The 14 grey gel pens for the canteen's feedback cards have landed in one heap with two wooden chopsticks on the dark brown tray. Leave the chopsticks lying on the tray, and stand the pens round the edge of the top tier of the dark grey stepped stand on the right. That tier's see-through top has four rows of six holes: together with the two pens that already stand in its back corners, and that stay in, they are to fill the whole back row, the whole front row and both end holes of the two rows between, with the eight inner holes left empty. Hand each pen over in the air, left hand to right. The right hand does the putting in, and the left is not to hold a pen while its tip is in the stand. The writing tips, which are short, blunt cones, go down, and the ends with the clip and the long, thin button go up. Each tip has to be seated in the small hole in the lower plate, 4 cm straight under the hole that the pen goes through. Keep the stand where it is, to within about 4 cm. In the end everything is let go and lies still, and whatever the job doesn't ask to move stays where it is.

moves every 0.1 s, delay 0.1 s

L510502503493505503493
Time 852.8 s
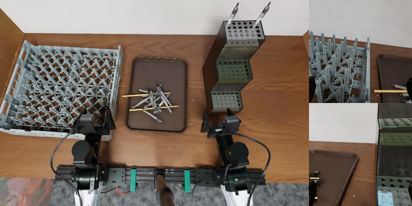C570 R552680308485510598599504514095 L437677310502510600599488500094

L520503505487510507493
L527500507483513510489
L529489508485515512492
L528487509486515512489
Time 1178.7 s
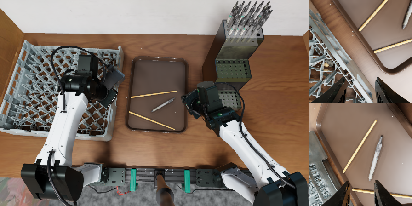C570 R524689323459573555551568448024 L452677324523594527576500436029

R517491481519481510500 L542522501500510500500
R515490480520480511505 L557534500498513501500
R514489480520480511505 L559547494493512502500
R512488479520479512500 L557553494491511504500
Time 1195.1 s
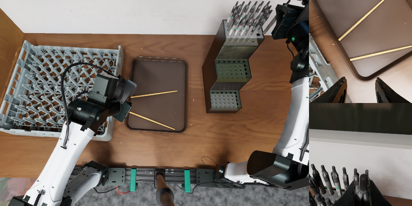C570 R585610366485520597599501515012 L467669312528588540582500443030

hold
hold
R499501504
R498503509501500499490
R498503511
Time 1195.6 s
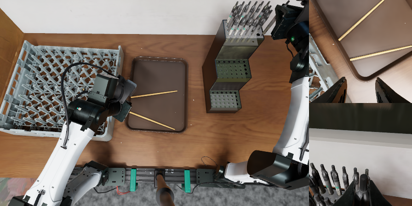C570 R585610367485520597599501515012 L467669312528588540582500443030

R500503510
R501503506
R501501503
R500502501
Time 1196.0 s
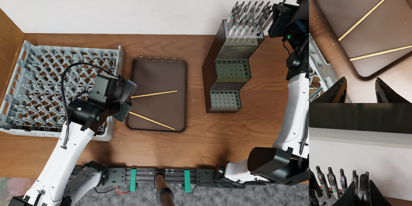C570 R585612370485520597599500515012 L467669312528588540582500443030

R500505500
R500507500
R499505499
R499500497
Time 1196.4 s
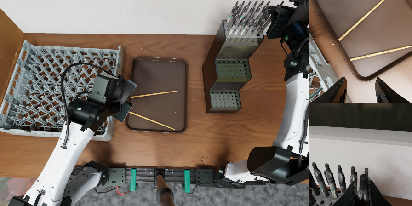C570 R585615371485521597599501515012 L467669312528588540582500443030

R498496496
R498493496
R498491496
R498491496
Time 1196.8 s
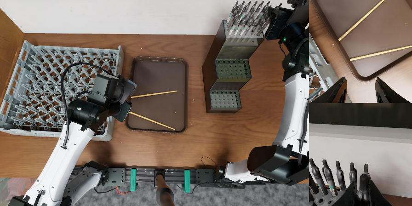C570 R585617371485521597599501515012 L467669312528588540582500443030

R498491495
R498492495
R499492495
R499492496
R499494497
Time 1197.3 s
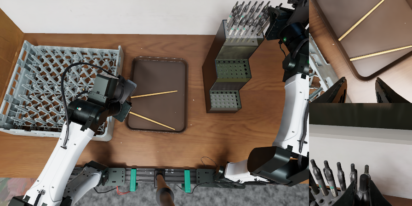C570 R585616371485520597599501515012 L467669312528588540582500443030

R500497499
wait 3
R500500500
R500501500
R500503500
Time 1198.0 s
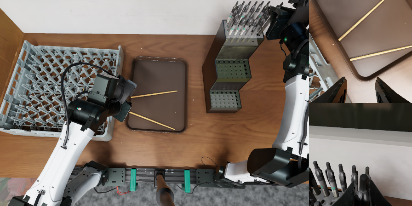C570 R585615370485519597599500515012 L467669312528588540582500443030

R500505500
R500508501
R500508502
R500508502500499498490
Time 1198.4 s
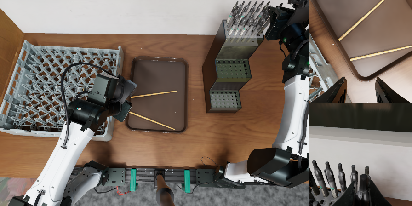C570 R585616370485519597599500515012 L467669312528588540582500443030

R500507501500499495490
R500507500500499496490
R499505500
R500504499499500503490
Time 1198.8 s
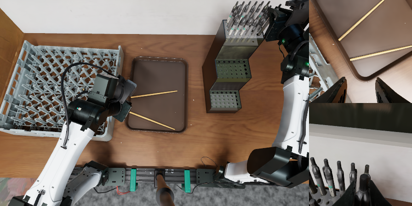C570 R585617371485518597599497516012 L467669312528588540582500443030

R500505500498501509490
R500505499498501508490
R500506499498501507490
R500508499498501503490
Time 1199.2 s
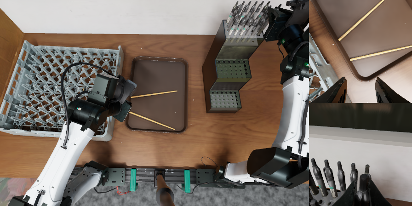C570 R585617371485518597599500515012 L467669312528588540582500443030

R500509500499500499490
R500509500
R500508499
R500506499
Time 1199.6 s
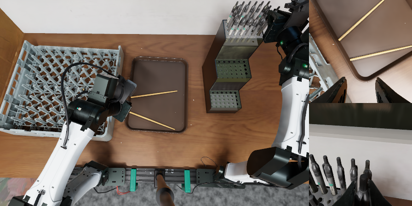C570 R585619371485518597599500515012 L467669312528588540582500443030

R500503499
hold
hold
hold
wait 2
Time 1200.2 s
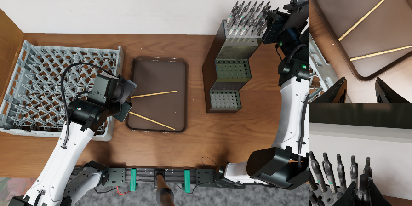C570 R585620370485519597599499515012 L467669312528588540582500443030

R500505500
R500508500
R500511500
R500512500
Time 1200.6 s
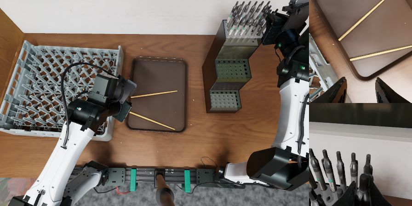C570 R585621370485518597599499515012 L467669312528588540582500443030

R500510500
R500509500
R500508500
R500509500
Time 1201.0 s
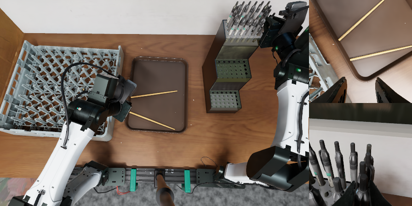C570 R585625370485519597599499515012 L467669312528588540582500443030

R500507500
R500504500
R500502500
hold
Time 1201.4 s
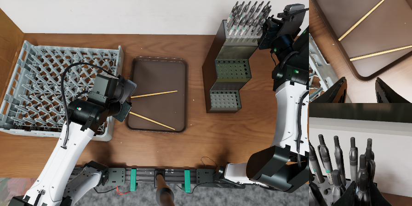C570 R585627370485518597599499515012 L467669312528588540582500443030

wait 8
R500502500499500501514
R500502500499500501507
hold
hold
hold
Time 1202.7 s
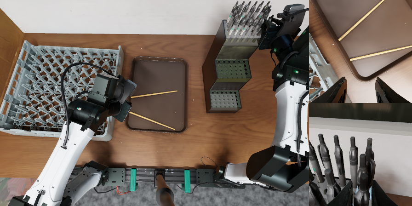C570 R585627370485518597599499515018 L467669312528588540582500443030

hold
hold
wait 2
R501498489
R502496478
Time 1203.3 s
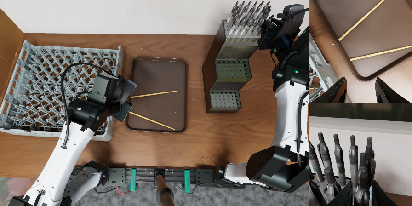C570 R584627370485519597599500515018 L467669312528588540582500443030

R497493468
R494486462
R480486456502499500508
R469489452502498500508
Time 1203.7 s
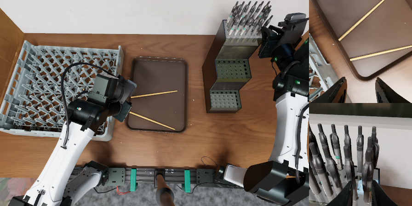C570 R583627360486520597599500514020 L467669312528588540582500443030

R461491450501498500509
R457492450501498501505
R473495469
R490498487
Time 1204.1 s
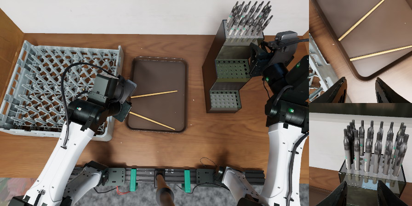C570 R569623343482519597598500518030 L467669312528588540582500443030

R501505501499503501500
R502509504497502501500
R501505504
R500504503
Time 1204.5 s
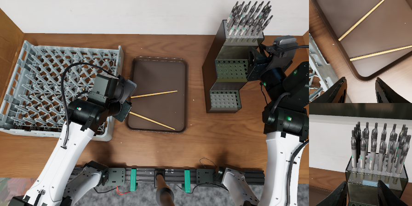C570 R568622340484518597599500517030 L467669312528588540582500443030

R500502503
R500501502
hold
hold
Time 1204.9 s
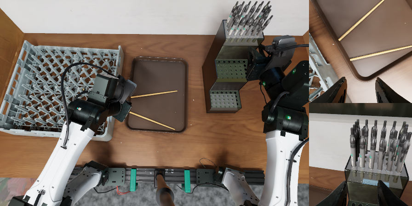C570 R568623341484519597599501516030 L467669312528588540582500443030

hold
hold
hold
hold
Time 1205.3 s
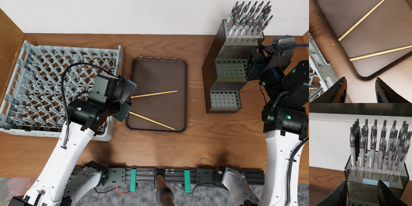C570 R568624341484520597599501516030 L467669312528588540582500443030

hold
R500498500
hold
R500498500
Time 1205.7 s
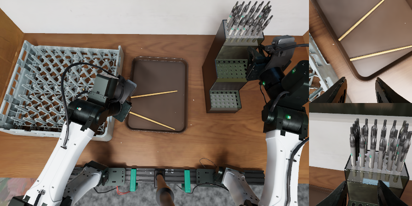C570 R568624341484520597599501516030 L467669312528588540582500443030

R500498500
R500498500
R500498500
R500498500
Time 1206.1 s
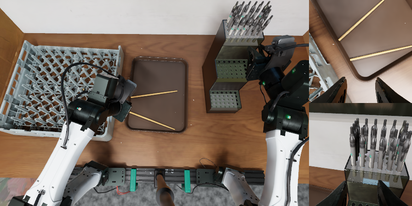C570 R568624341484520597599501516030 L467669312528588540582500443030

R500498500
R500498500
R500498500
R500498500
R500498500
done
